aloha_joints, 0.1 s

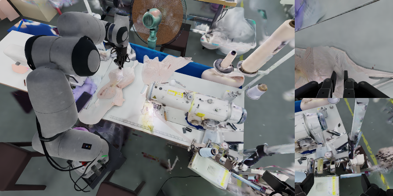R joints -1 -64 -9 -162 -5 126 -6, 349 -354 397, 48 2 -88, 2 -100 -1, 89. L joints 28 32 -4 -99 8 113 -76, 520 564 100, -31 -5 -95, 94 9 -32, 19. Camera 134 23 920, 34 26 -91, 61 -79 0
[0.489, 0.566, -0.072, -1.729, 0.132, 1.980, -1.334, 0.21, -0.010, -1.123, -0.160, -2.831, -0.091, 2.205, -0.105, 1.00]

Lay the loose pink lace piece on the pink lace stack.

[0.480, 0.601, -0.066, -1.683, 0.141, 1.959, -1.343, 0.00, -0.010, -1.123, -0.160, -2.831, -0.091, 2.205, -0.105, 1.00]
